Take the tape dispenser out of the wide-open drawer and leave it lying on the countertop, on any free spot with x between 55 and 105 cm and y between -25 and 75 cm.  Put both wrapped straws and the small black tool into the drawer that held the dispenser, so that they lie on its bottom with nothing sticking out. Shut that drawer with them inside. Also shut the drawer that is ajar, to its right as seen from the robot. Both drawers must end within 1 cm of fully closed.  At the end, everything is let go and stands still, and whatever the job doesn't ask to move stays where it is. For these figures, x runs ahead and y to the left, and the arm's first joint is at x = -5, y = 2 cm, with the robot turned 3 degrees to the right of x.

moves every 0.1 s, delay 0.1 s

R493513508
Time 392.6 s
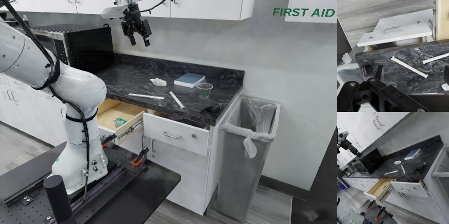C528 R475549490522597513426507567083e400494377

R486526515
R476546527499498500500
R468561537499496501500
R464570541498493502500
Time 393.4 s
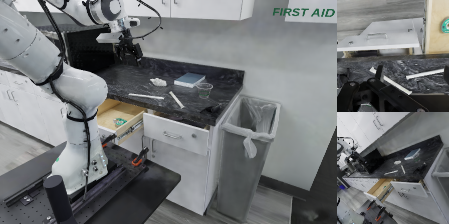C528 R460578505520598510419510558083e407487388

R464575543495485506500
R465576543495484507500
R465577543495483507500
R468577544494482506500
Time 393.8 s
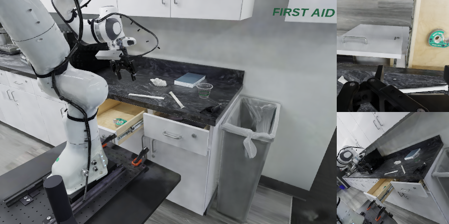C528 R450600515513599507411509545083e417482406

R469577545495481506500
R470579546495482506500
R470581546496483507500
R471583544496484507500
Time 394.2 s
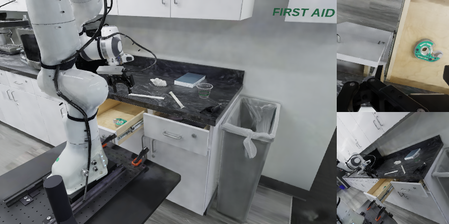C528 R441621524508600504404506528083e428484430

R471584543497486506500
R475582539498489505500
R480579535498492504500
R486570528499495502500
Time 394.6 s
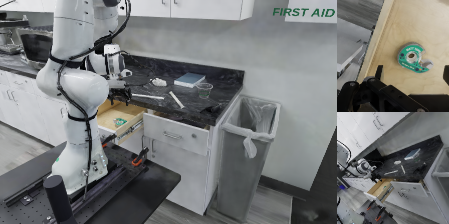C528 R433645533501600500401501514083e439494454

R491561524
R496547519
R498535516
R501520513
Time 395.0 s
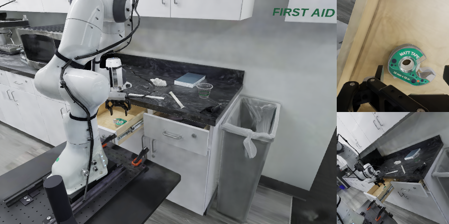C528 R429662537499600498401499510083e442506469

R502509511
R503502509
R503499507
R502499505
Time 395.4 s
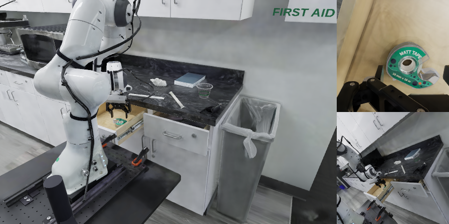C528 R429666539499600499401499510083e442510472

R501500502
hold
hold
hold
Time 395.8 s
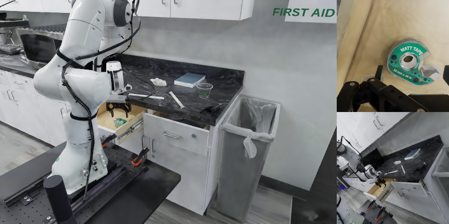C528 R429666540500600500401500510083e442510473

hold
R501511501500497501500
R502522502500495501500
R503529502500495501500
R502533502500495501500
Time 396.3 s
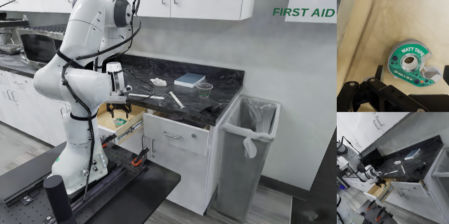C528 R430669540500600500400500509083e442512474

R501530502500496500500
R500525503500497500500
R499516502
R499508501
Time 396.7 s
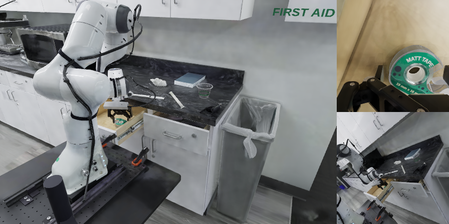C528 R430677539500600500400500507083e442517478

R500503501
hold
hold
hold
R501500501500499500460
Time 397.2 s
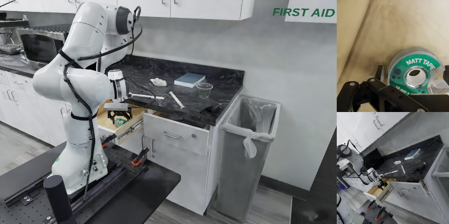C528 R430678539500600500400500506083e442518479

R500501501500499500460
R500501500500499500460
R500501500499499500460
R500483499499499500460
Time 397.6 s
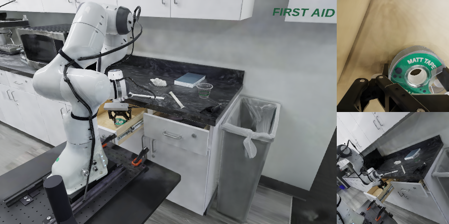C528 R430678540500600500400500506068e442518479

R500465500499499500460
R501438500499507500460
R502414498499515501490
R505397496498525500490
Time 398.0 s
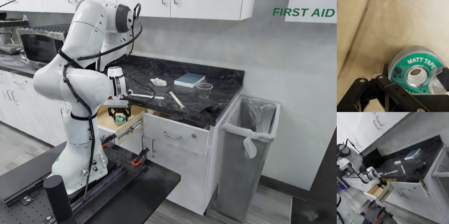C528 R430672543500600501400500508068e442514476

R508391492498531500490
R512392494497537500490
R515397497497541500490
R524411510497544501490
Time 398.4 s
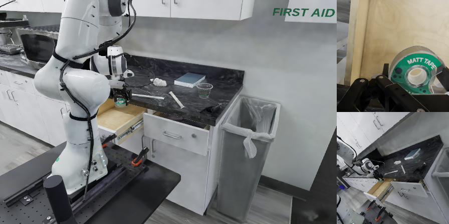C528 R433643548500600502407500536068e440499462

R532423524498546501490
R541448541498547502490
R548469554498547502490
R550497562498545503490
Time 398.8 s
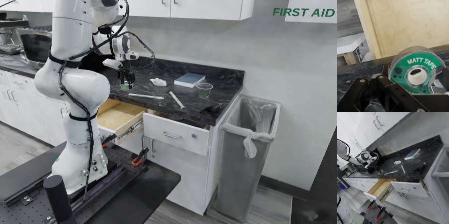C528 R446618558503600503435500576068e438495455

R549519568497542504490
R542539566497536504490
R536549563497531504490
R527551552497522504490
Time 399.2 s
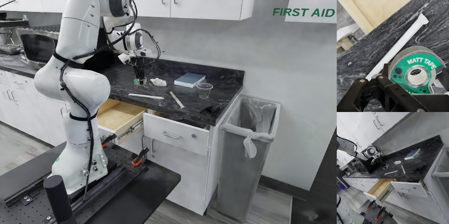C528 R461622573503600502463499593068e443503465

R519547543497515504490
R510535530497509504490
R504524520498506503490
R499513512498505503490
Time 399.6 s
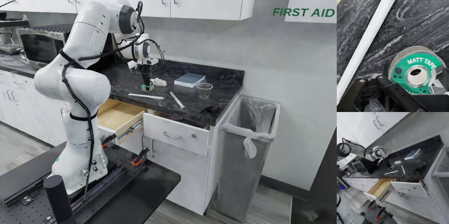C528 R468636585503600501475499597068e447518477

R496506506498504503490
R496502502498504503490
R496501500498504503490
R496500498498504503515
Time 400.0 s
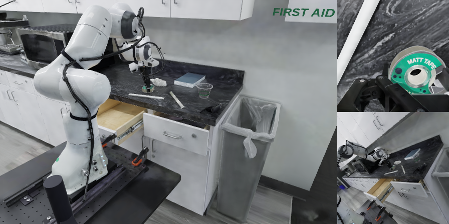C528 R469639588503600502476499597068e447522480

R496500497498504503515
R496500497498504503515
R495500497498503503509
R495500497498503503500
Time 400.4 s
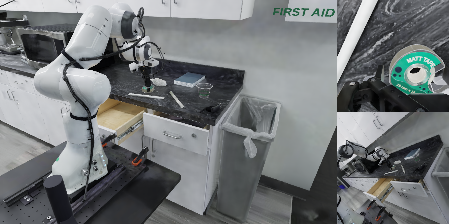C528 R469639588502600502476499597083e447523480

R496500498498503503500
R497500499498502502500
hold
hold
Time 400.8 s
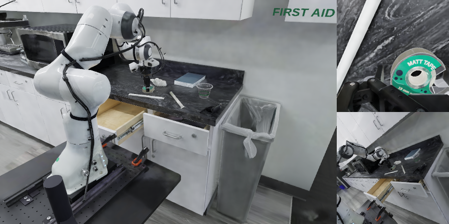C528 R468639587500600500479500598083e447523480

hold
hold
hold
hold
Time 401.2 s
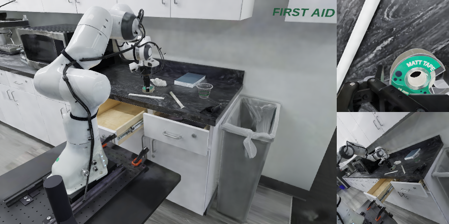C528 R468639587500600499479501598083e447523481

hold
R501485497500503500500
R501471494500506500500
R501458479500517500475
R500447463500527499475
R499456445500532499464
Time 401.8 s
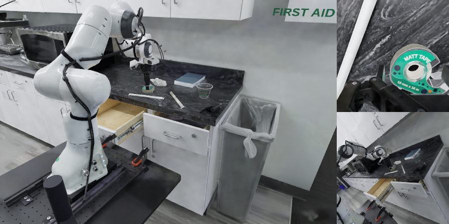C528 R469634587499600500489500599075e447521479

R497468431499534499475
R496488430499528500484
R496503436501523500494
R496512451502514500500
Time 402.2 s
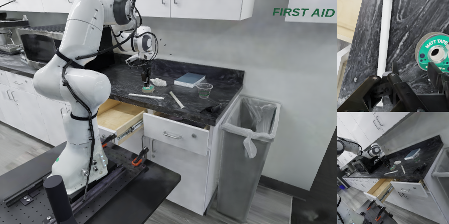C528 R469625574500600498520502598044e444509471

R496516464502508499500
R495510477502503499500
R495503486
R496497491
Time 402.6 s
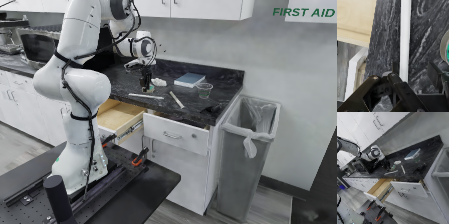C528 R469631565499600497529503596044e443505467

R497494493
R497494493
R497496492
R497498492
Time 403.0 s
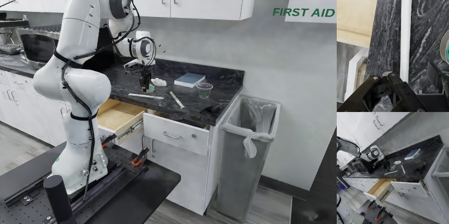C528 R469629565500600500530500596044e443504466

R498501494
R499502497
R500502500
R501502502
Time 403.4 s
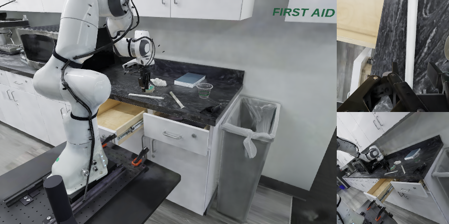C528 R468629563500600500529500596044e442502464

R501501503
R501501503
R501501503
R501501503
R501501503
R501501503
R501501503
R501501502
R501502502
R501502501
